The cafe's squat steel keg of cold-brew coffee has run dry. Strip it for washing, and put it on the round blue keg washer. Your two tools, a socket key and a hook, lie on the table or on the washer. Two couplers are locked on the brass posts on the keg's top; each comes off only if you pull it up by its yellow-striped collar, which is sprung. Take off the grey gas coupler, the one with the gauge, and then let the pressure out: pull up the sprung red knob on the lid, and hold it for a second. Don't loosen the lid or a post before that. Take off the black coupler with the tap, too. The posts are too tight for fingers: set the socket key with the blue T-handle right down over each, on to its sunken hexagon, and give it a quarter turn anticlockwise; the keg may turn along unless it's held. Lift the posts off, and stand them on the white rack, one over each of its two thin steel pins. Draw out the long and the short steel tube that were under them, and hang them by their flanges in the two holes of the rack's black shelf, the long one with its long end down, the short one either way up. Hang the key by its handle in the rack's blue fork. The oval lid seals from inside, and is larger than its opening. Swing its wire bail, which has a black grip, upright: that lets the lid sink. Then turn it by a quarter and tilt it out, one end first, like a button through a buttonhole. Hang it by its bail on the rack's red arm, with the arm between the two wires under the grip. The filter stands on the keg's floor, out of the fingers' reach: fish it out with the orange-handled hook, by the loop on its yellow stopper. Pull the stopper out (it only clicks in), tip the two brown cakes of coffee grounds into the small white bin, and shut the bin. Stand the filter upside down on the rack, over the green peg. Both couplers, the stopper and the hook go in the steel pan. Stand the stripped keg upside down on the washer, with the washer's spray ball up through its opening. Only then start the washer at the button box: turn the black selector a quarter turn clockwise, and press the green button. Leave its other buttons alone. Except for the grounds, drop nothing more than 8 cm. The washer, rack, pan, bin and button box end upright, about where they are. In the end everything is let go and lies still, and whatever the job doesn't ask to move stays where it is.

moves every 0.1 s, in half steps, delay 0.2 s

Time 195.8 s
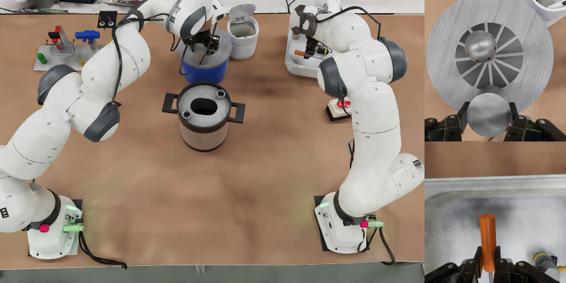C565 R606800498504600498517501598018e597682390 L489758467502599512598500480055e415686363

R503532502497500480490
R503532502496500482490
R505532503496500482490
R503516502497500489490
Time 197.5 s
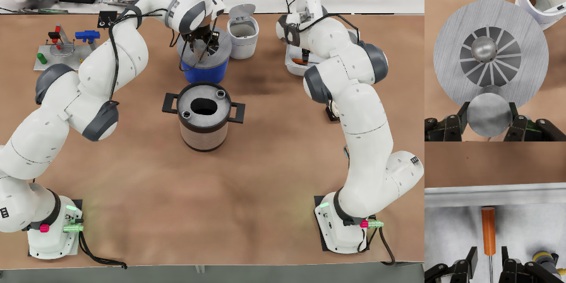C565 R607795498522598495518501598035e591685390 L487748467502599513598501482055e412681362

R425400515516532504500 L404422488500470500490
R395424524521540507490 L400420486500468500490
R389434523522546510490 L401420488500470500490
R390436525520548513467 L400424490500470500490
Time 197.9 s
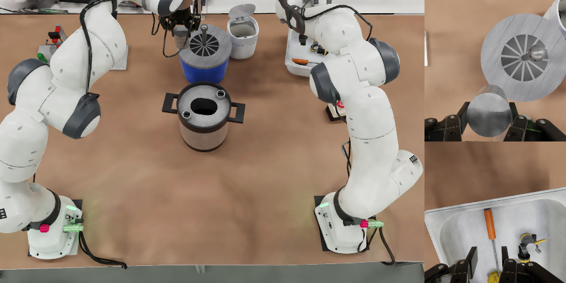C565 R592773501518598502538492592033e590678384 L466730465499599513600500504055e404668356

R390434525519548515476 L397426491500468500490
R389434527520548518476 L392436492502468501490
R389436527518550521486 L388442495502466501490
R391438526515550522500 L385456497500462500490
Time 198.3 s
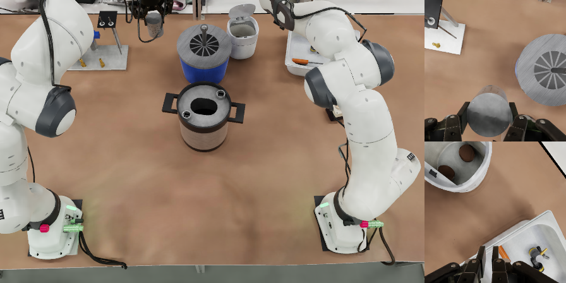C565 R568758507508599512570486570004e586677382 L444715464496599512596501528055e393658350

R396440527514550524500 L380460502500460500490
R411448524511542522500 L378470505502460501490e441476490
R424456522510536519500 L380478506503460499490e443480491
R446470518506526515500 L377488511501458498490
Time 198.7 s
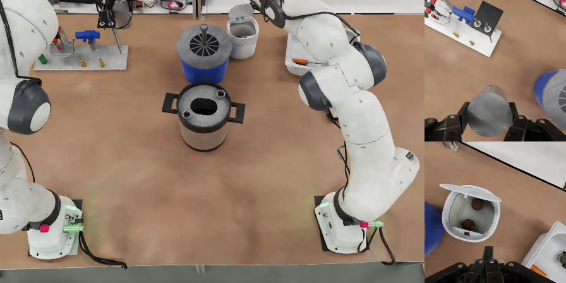C565 R545745511496597522592494540000e583680382 L417707464492599510583501555055e382652347

R458476513504520509500 L377494516500458500490
R483490506502510505500 L378502521502460501490
R496496503 L383506521502460501490
R504502500 L380516527501460498490
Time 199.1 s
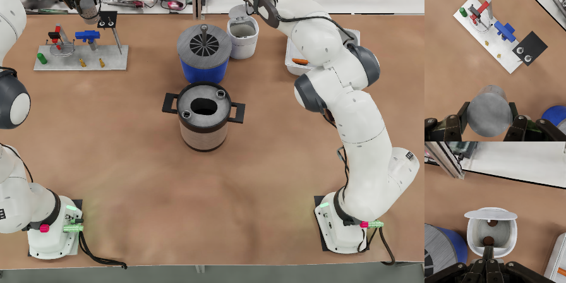C565 R536740514493596526597500526000e581683383 L387706467489599507559501581055e374649347

L382522530500460500490
L389536534502458501490
L395546535502456501490e502518542
L404564536503464499490e498520545
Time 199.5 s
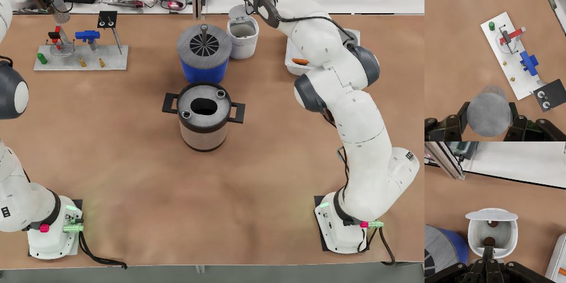C565 R537740514492596526597501526000e581683383 L361713472486599503530501595055e372651352

L409576536501472498490
L425590536503476499490
L434598536502476501490
L439604535503478499490
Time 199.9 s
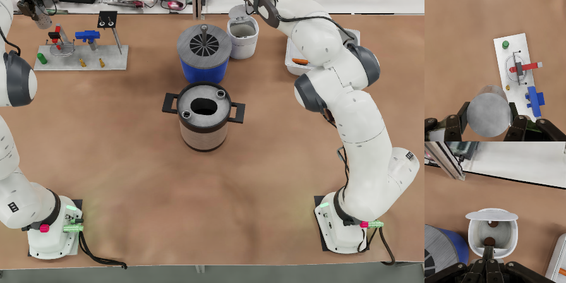C565 R537740514492596526597501526000e582683383 L342731478486599500508501600055e373657362

L439602535501478498490
L439604535503478499490
L439604535502478501490
L443602537503478499490
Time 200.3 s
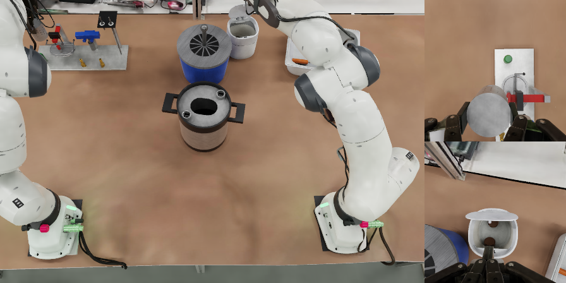C565 R537740514492596526597501526000e582683383 L330751483486599498493501600055e374665372

L443598537501478498490
L446586534501482498490
L456576530502484501490
L470554525503488499490
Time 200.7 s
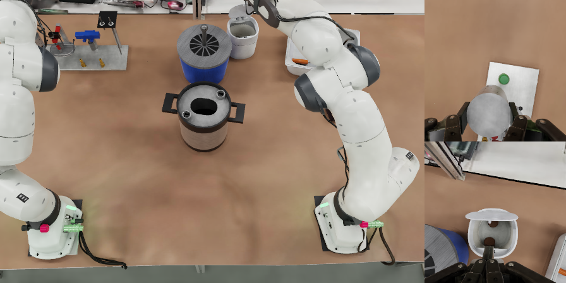C565 R537740514492596526597501526000e582683383 L317773488487599495478502597055e372677384

L477544521503490499490e476532523
L487520516
L497504510
L506494506
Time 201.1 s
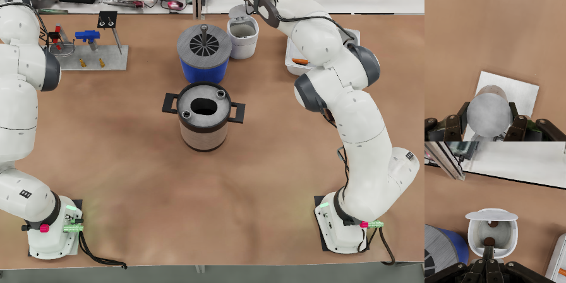C565 R537740514492596526597501526000e582683383 L311783491487599495470501596055e368684389

L503496504
hold
hold
L503498504
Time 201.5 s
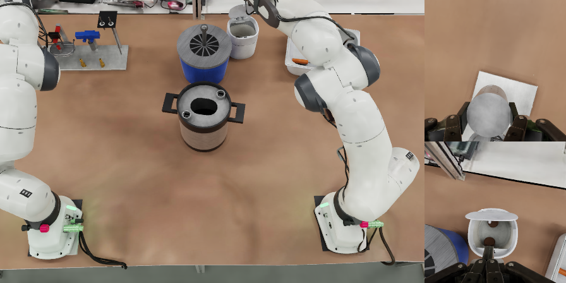C565 R537740514492596526597501526000e582683383 L311783492487599496470500596055e368684390

hold
hold
hold
hold
